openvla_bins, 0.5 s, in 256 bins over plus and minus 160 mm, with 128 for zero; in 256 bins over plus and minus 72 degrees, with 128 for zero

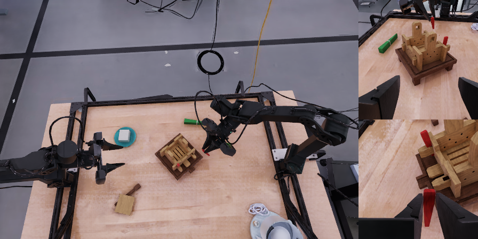R 105 117 912, -61 72 33, -40 -64 66, 11. L -216 133 854, 91 -2 42, 22 87 -44, 59. Camera 996, -1 -44 -90

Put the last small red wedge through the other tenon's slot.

98 124 116 136 73 131 0 128 128 128 128 128 128 175
